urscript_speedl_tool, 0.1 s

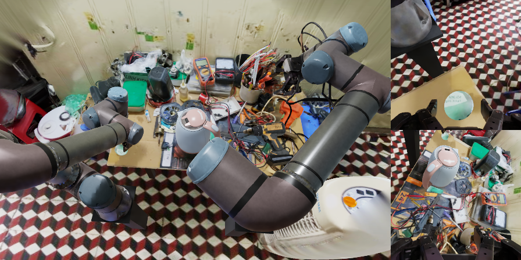R 315 676 582, -34 91 25, -21 -33 92, 63. L -349 1013 476, -19 94 -28, -83 0 55, 75. Camera 1069, 2 87 49, 100 -2 0

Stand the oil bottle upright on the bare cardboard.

speedl(in_tool([0.000, 0.000, 0.000, 0.00, 0.00, 0.00]), a=5) # right
rq_move(71) # right
speedl(in_tool([-0.146, -0.003, -0.153, -0.27, -0.34, -0.38]), a=5) # left
rq_move(34) # left
